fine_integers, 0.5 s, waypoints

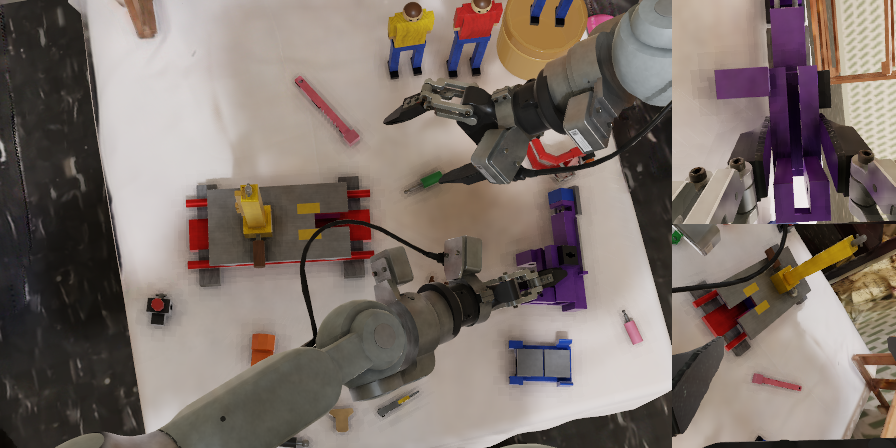R 433 -137 237, 11 74 -67, 58 49 65, 100. L 291 -288 40, 10 -86 -50, -10 -51 86, 29. Camera 107 33 1359, 23 -6 -97, -25 -97 0
43329,-13743,23715,-9104,-25798,-12056,10007,29129,-28794,4029,20941,-388,1640,2896

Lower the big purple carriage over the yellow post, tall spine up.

43316,-13743,23700,-9106,-25804,-12037,9960,29160,-28684,7865,20938,-381,1633,0
